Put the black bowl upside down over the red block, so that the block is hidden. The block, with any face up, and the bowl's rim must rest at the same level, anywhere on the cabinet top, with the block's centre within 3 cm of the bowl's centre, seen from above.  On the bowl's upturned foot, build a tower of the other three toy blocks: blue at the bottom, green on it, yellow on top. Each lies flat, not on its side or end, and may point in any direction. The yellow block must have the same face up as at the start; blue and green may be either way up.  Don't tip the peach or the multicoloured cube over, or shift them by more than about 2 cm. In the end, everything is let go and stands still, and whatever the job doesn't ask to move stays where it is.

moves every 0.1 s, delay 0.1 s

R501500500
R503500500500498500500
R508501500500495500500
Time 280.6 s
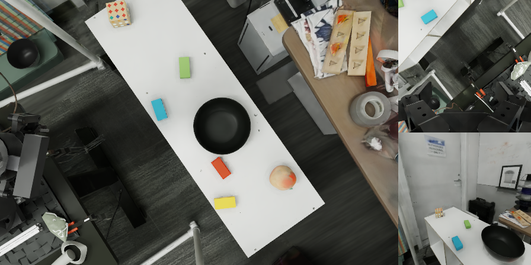C588 R419663247501600502482502402085

R513502500500492500500
R519503500500489500500
R525505500500485500500
R531506500500482500500
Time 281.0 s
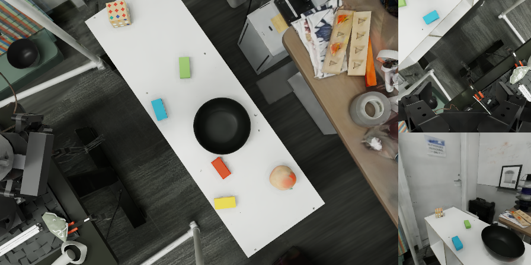C588 R423663247501600502489502401085

R536508500500478500500
R541510499499475500500
R546512499499473500500
R551514498499470500500
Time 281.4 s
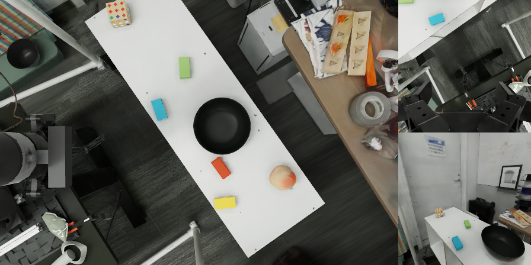C588 R431665247501600502508502400085

R555517498499468500500
R558520497500466500500
R561523496500464500500
R563527495500462500500
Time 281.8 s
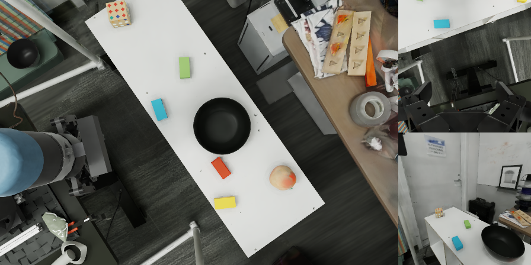C588 R443668246501600501531501405085

R565530494500460500500
R566534493499459499500
R567537492499458499500
R568541492499458499500
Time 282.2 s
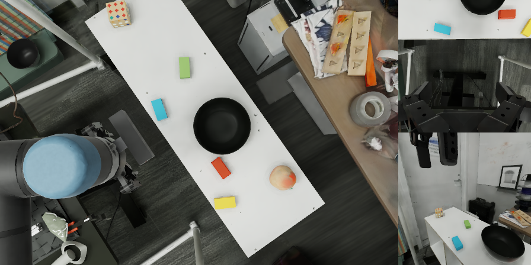C588 R458675245501600501560501420085

R567544490499457500500
R567548489499457500500
R565551488499457500500
R563554488500457500500
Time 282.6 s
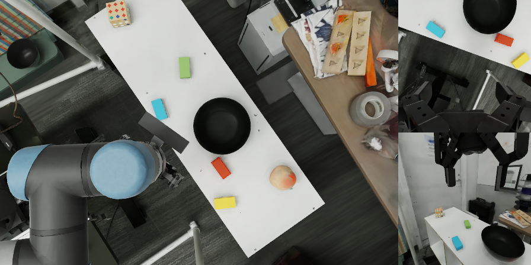C588 R474685243501600501584500446085

R561556487500457500500
R558558486500458500500
R555559486499458500500
R552560485499459501500
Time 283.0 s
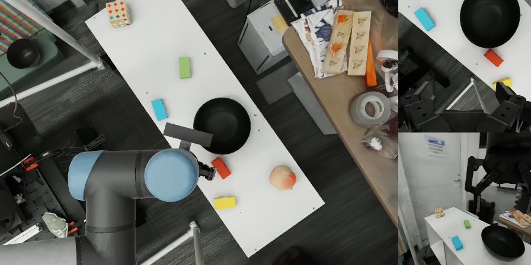C588 R491700240501600501599499483085

R549560485499461501500
R545560485499462501500
R541559486500464500500
R537557486500466500500
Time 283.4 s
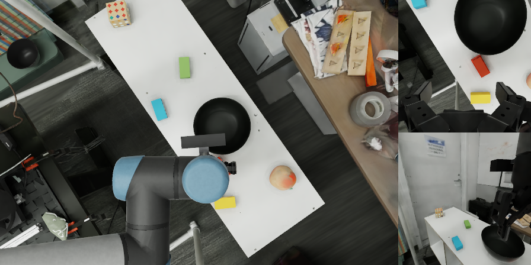C588 R501712237500600500599500512085

R533554487500469500500
R529551487500471500500
R526548488500474501500
R522543489500477501500
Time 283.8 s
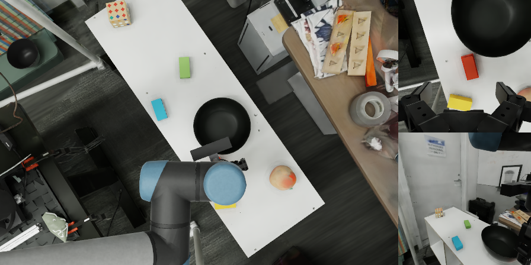C588 R510726233500600500591499541085

R518539490500480501500
R515533492500483500500
R511526493500487500500
R508519495500490500500
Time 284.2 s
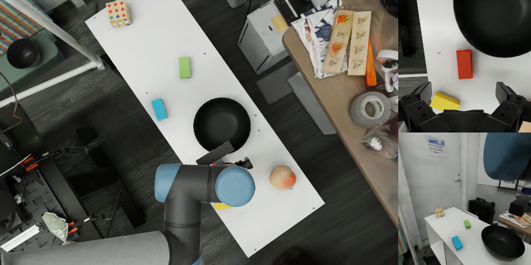C588 R515734231500600500584500555085

R504513497500494500500
R502508498500497500500
R501505499
R500503499
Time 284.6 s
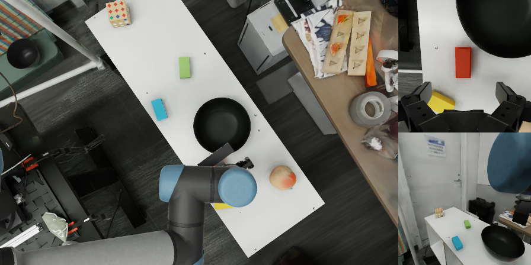C588 R516737230500600500581500559085

R500503499
R499502499
hold
hold
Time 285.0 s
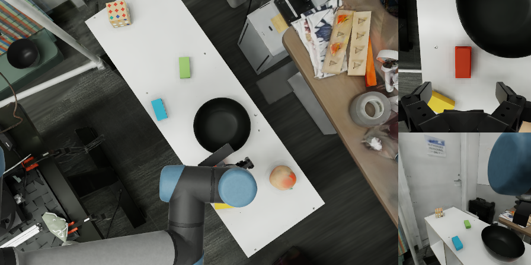C588 R516737230500600500581500559085

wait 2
R497504502500500501465
R495507505500500501465
R496513505500500501465
R496518505
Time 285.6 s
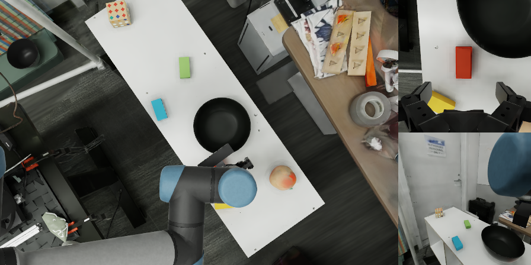C588 R516738230500600500581500559079

R497521504500500500478
R498523503500500500492
R498524503
R499525502
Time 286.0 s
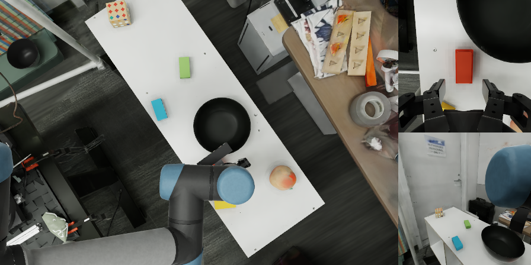C588 R515743231500600500581500559050

R499525502
R499525502
R499526502
R499526502
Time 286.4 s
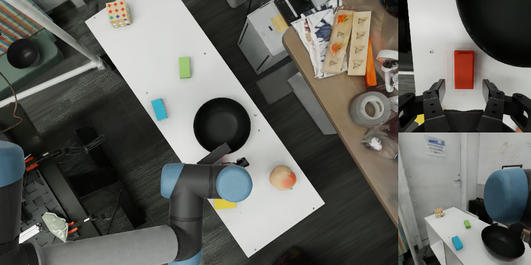C588 R515749231500600500581500559050

R499526502
R499524502
R499517502
R499511502
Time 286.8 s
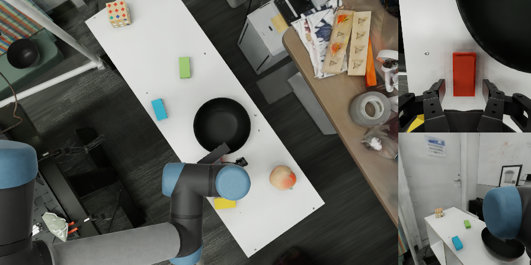C588 R515755231500600500581500559050

R499506502
R499502502
R499500502500500500460
R499498502500500500460
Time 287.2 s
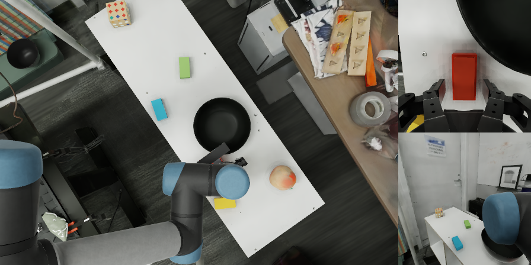C588 R515757231500600500581500559050

R499497502500500500460
R500495501
R500494501500500500462
R500492500500500500471
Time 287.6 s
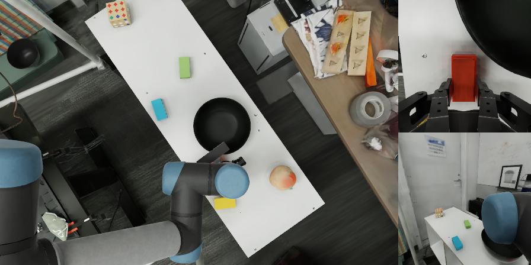C588 R515757231500600500581500559029

R501486500500500500471
R501481500500500500471
R501476500
R502473500
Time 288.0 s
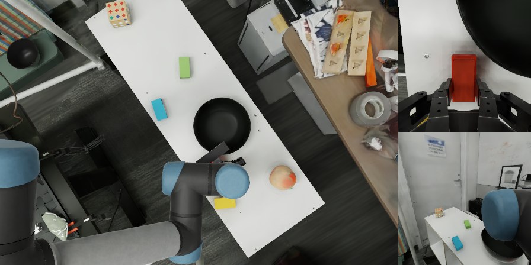C588 R514755231499600500581501559029

R503471500
R503470500
R503470500
R503470500
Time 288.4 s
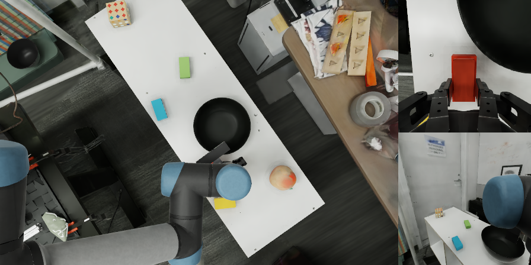C588 R514750231499600500581501559029

R503470500
R503469500
R503469500
R503469500
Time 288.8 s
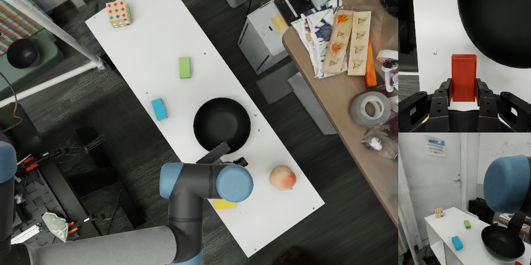C588 R514744231498600500581501559029

R503469500
R503470500
R503475500
R503481500
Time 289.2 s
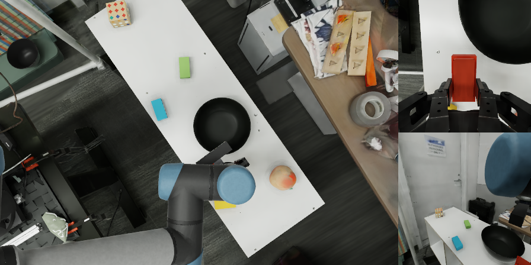C588 R514738231498600500581501559029

R503487500
R503490500
R503492500
R502494500
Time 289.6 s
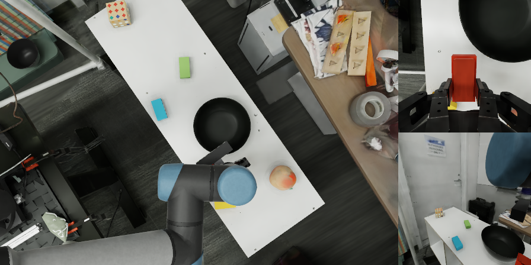C588 R514735231499600500581501559029

R502496500
R501498500
hold
hold
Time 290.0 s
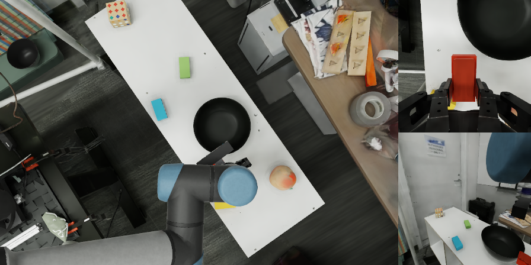C588 R515734231499600500581500559029

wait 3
R497502509
R488502533
R474503568
R453504607500501500490
R457504594
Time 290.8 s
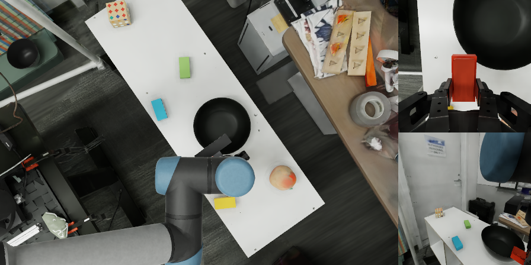C588 R513734239500600500581500559029

R438504618
R451503589
R429504611
R443503584
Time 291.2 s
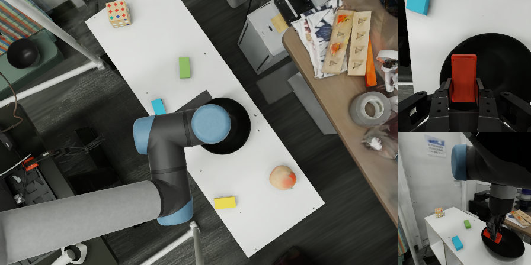C588 R499735267500600500581500558029

R419504604500501500490
R435503579
R413504594
R396505600
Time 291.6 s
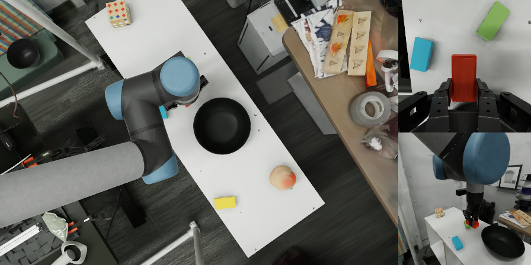C588 R485736288500600500582500558029

R413504580
R405504578
R411503566500501500490
R424503552
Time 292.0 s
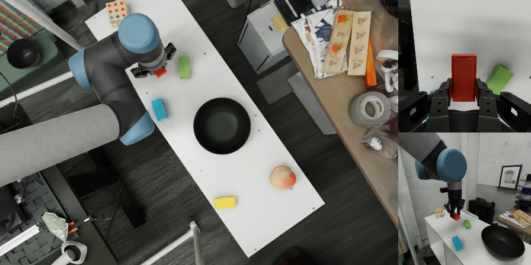C588 R464736309500600500582500558029

R445502535
R466502520
R481501510
R491501504
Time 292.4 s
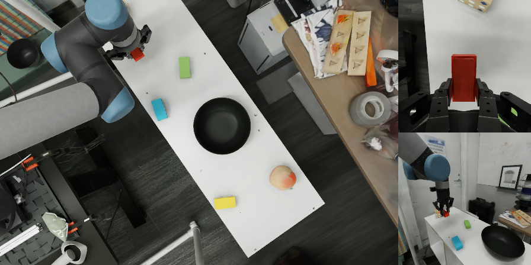C588 R449737319500600501582500557029

R495501501
R497501500
hold
hold
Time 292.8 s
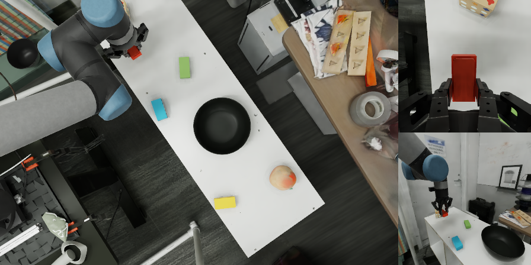C588 R447737320500600501582500557029

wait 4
R500503499
R499507498
R499513498
R499518498
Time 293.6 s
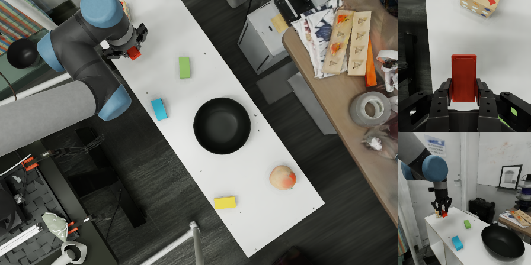C588 R447737320500600501582500557029

R499523498
R499525499
R499527499
R500526499
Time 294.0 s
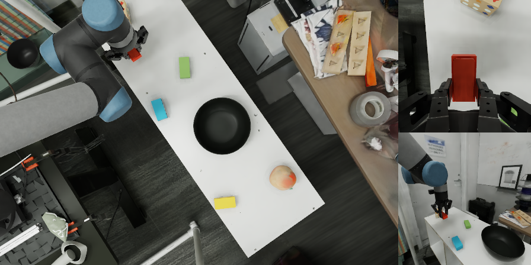C588 R447742320500600501582499557029

R500526499
R500527499
R500527499
R499528499
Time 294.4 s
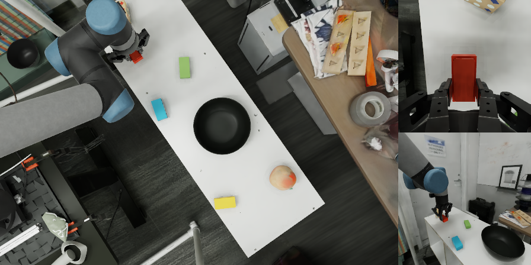C588 R447747320500600501582499557029

R499524499
R499521499
R499517499
R499514499
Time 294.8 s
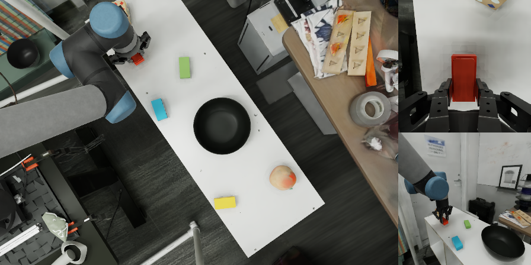C588 R447752320500600501582499557029

R499512499
R499510499
R499508499
R499507499499499501518
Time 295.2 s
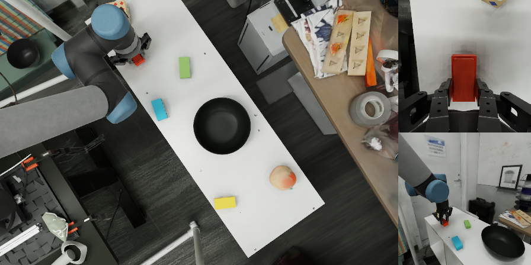C588 R447755320500600501582499557029

R499505499499499501518
R500499499499499501513
R500491499499500500513
R500484500500500500510
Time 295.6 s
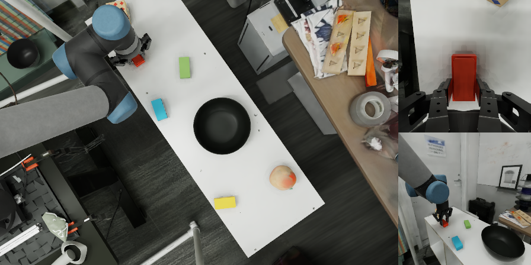C588 R447756320500600500582500557039

R501479500500500500495
R501475501
R501473501
R502472501
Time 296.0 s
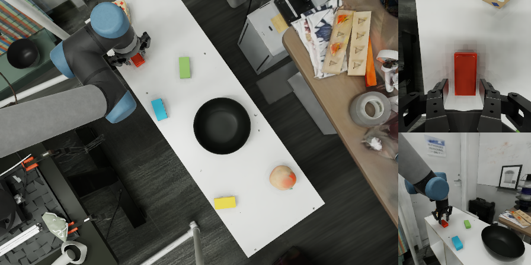C588 R446752319499600500582501557042

R502471501
R502477502
R502483502
R502489502
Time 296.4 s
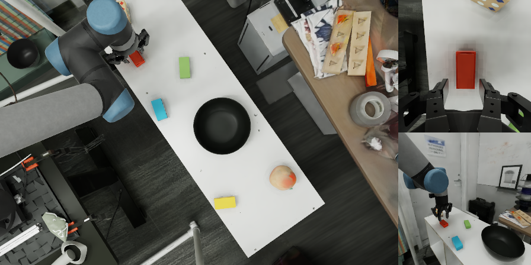C588 R446746319499600499582501557042

R502493502
R502495501
R502496501
R501497501
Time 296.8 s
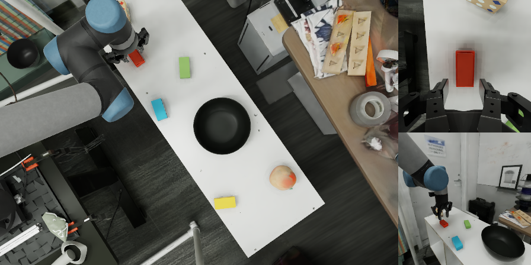C588 R446745319499600500582501557042

hold
hold
hold
hold
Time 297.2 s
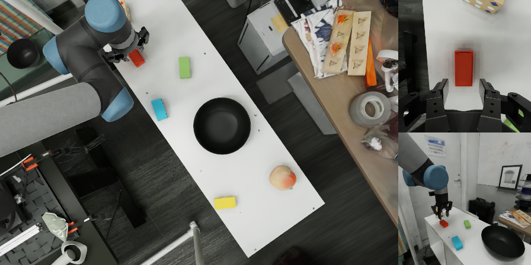C588 R447744320500600500582500557042

hold
R502501499500500499500
R509501496502498498500
R519501491503496496500
R532501485506493494500
R544500477507489491500
R556498469509486488500
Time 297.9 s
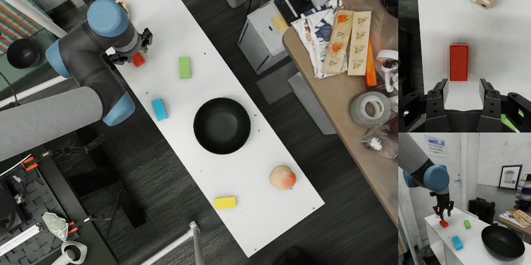C588 R451744318503600503580496560042

R566496460509483484500
R574493451509481481500
R579490442508480477500
R581486433505478474500
